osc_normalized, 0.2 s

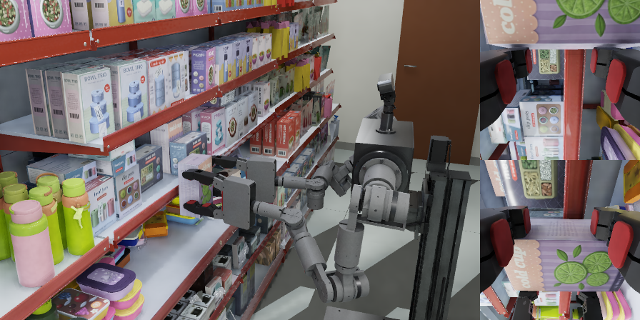R 763 -46 23, 100 7 -1, -1 1 -100, 106. L 775 119 28, 97 -25 0, 1 5 -100, 106. Base. Camera 62 1697 774, 29 -89 -34, -95 -30 0

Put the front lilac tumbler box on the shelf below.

[0.002, -0.020, -0.060, 0.000, 0.000, 0.000, -1.00, -0.002, -0.020, -0.060, 0.003, -0.004, 0.002, -1.00, 0.000, 0.000, 0.000]
